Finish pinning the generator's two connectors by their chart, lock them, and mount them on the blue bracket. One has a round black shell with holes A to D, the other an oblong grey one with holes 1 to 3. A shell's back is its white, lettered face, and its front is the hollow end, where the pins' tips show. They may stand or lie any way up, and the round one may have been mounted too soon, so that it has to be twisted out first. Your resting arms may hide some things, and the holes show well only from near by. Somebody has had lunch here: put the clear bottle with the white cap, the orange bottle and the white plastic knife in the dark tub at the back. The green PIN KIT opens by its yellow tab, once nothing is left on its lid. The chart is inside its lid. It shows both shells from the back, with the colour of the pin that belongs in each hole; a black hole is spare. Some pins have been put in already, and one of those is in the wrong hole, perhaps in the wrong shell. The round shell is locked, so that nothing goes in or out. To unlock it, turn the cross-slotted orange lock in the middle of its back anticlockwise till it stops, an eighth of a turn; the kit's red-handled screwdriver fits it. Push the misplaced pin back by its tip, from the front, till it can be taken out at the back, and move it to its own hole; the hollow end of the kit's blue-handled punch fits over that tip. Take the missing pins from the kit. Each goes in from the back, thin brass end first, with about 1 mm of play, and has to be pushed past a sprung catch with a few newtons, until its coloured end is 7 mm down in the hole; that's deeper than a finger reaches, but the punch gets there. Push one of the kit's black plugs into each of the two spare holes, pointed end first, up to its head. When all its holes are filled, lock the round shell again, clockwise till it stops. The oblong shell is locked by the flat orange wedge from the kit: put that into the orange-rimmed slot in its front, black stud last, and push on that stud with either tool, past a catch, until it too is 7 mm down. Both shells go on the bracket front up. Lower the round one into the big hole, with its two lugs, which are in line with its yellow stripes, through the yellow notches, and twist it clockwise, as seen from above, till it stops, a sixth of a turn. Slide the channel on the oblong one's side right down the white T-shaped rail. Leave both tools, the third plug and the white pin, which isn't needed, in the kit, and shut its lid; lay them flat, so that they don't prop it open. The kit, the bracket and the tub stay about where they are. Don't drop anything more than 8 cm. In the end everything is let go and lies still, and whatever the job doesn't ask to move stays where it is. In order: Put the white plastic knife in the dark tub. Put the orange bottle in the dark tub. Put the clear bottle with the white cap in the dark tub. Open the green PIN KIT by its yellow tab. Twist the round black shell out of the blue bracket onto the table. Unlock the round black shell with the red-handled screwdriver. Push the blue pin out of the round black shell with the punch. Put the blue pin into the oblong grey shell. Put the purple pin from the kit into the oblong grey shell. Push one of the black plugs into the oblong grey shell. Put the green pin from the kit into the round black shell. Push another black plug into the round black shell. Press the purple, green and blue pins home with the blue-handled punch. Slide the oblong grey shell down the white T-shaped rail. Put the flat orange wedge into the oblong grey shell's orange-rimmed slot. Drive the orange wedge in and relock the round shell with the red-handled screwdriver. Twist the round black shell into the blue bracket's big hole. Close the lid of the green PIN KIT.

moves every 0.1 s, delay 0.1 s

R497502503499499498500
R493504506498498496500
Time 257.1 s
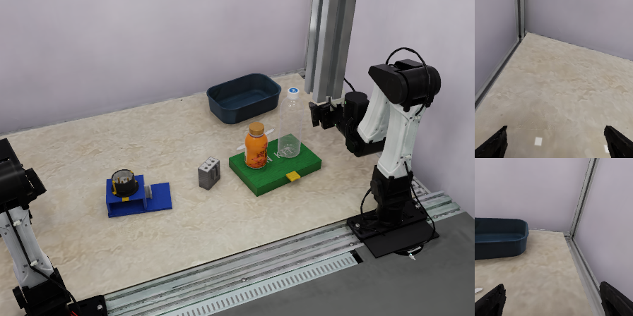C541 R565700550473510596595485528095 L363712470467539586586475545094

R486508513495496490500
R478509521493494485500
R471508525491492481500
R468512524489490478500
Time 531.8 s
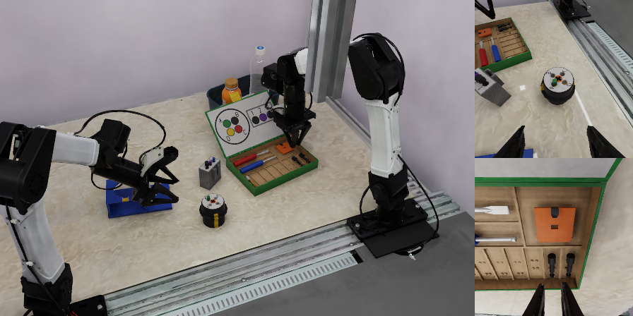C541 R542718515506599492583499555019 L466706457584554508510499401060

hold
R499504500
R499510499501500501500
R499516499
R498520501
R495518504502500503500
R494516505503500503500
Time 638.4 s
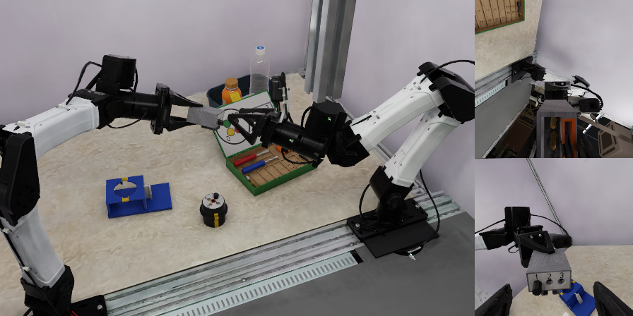C541 R501654467410483540529544585082 L482658469593531521521410539032

R506548531494502476500 L479529506505498522490
R506546530494501477500 L480524507506498521490
R510541534492502477500 L479523508507498522490
R512536530491501478500 L478524507507499523490
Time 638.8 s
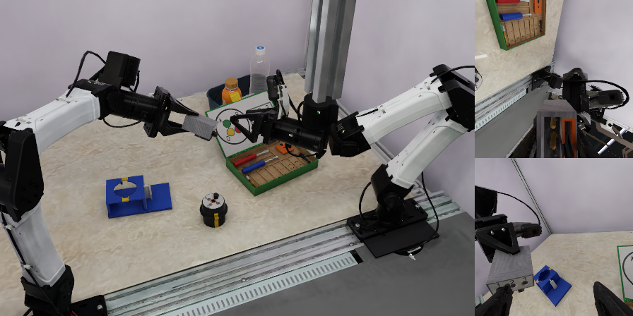C541 R503665478411502546543540581082 L479664470585547523537414536032

R511529526491500481500 L480523506506499521490
R516532528491501480493 L480524506506499522490
R519535526490501479493 L479525506507499523490
R518531522491501481494 L480521506506500521490
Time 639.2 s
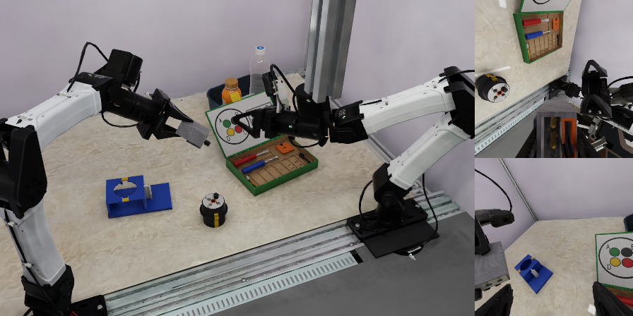C541 R505672488415520549553537577078 L474669471575561527552421533032

R522531522491502481492 L480521506507500522490
R524532521490502480493 L480521506507500524490
R522529518491502482495 L483519504507501521490
R525531521491502481493 L482520505507501522490
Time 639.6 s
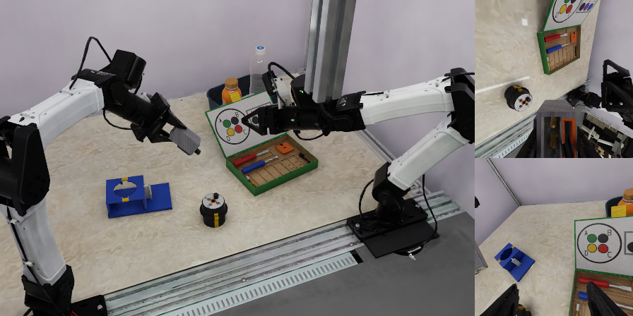C541 R511679496422537550562533571069 L469675473562572531566431530032

R525535520491501479493 L480521506507500523490
R523534518492501480495 L481518506506500521490
R526534521491502479492 L480518507506500523490
R527534520491501478492 L479518507507500524490
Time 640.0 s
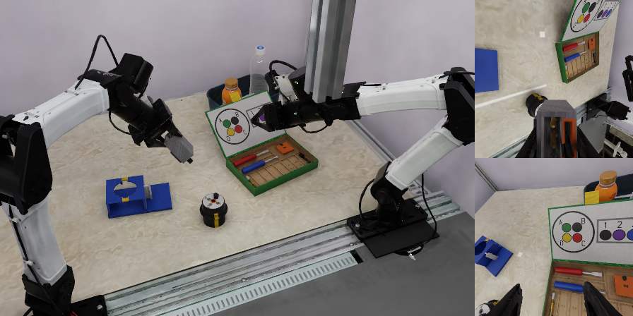C541 R517687504432553551570527566061 L466680474548581534578443527032

R524529517492501481495 L481516507507500521490
R527531520492502480500 L479518506507500523490
R528532519491502479500 L477520507507499524490
R526528517491501481500 L478521505505499523490
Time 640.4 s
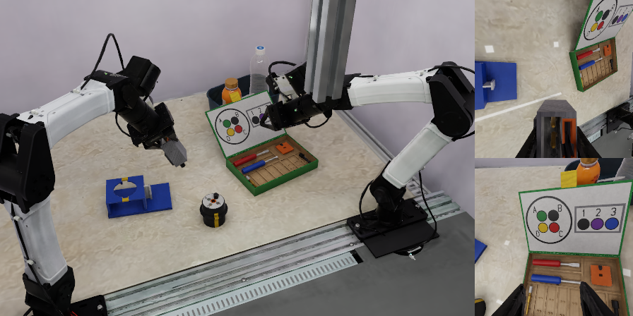C541 R522694512444567549576519562055 L462683475534586539586455523032

R529529520491503480500 L476524505504499524490
R531530519491502479500 L474527504504499526490
R527527515492502482500 L475526503503499524490
R527530514492502483500 L474528503504499526490
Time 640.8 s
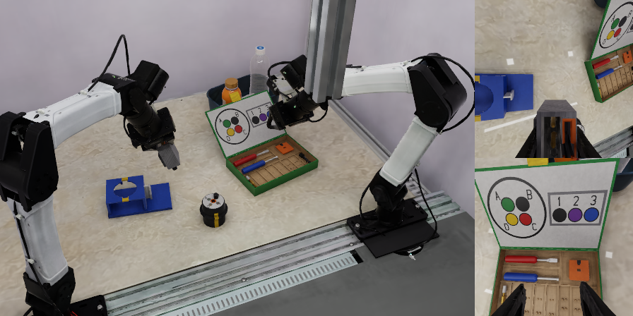C541 R529701520459579546581510557055 L459687477518588544593470522032

R525532511492502484500 L473527504505499526490
R522525509494502487500 L476523504505499523490
R518526506496501490500 L479523505505499519490
R515523502497501493500 L482521506505499516490
